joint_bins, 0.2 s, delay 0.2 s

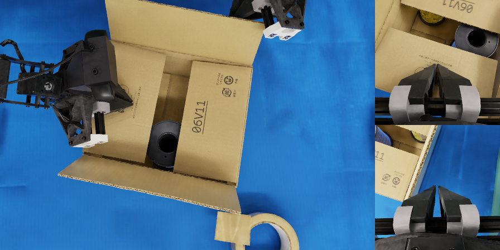R joints -32 -1 19 28 50 -57, 160 -76 175, -10 52 -85, 98 19 1, 0. L joints 2 -13 47 14 17 -19, 25 105 124, 9 -63 -77, -99 -15 1, 0. Camera -134 10 681, 21 -2 -98, 1 -100 2

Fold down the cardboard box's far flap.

133 126 130 126 126 133 0 128 127 127 127 129 129 0
